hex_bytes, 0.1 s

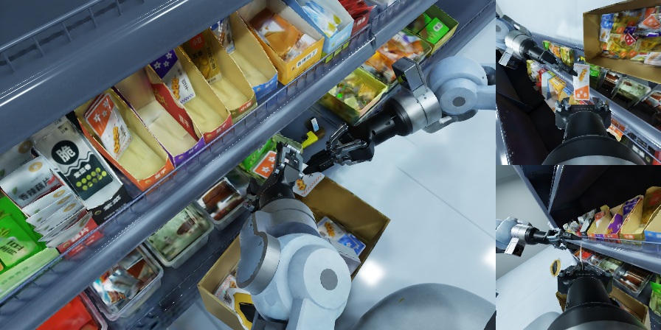R 99 596 362, -86 33 -39, -22 45 87, 5. L 31 559 356, -7 55 83, -53 68 -50, 76. Camera 1179, 0 85 53, 100 0 0

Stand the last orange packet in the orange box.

800800800800800800FFF7FC804818800800800444
